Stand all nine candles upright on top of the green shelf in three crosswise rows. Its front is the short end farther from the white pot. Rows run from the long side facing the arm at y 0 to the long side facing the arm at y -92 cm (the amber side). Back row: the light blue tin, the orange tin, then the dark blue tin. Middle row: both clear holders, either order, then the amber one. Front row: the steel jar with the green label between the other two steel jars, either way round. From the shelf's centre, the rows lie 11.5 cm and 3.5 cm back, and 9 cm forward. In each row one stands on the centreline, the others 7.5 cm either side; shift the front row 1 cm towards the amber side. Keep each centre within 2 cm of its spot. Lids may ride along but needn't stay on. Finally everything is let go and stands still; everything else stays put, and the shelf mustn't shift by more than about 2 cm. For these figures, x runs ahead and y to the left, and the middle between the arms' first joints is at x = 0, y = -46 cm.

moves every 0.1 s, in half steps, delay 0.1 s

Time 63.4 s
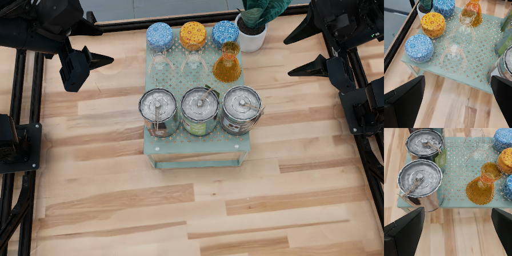C569 R539619330430571500499499600062 L457619337566570526538499407061

done
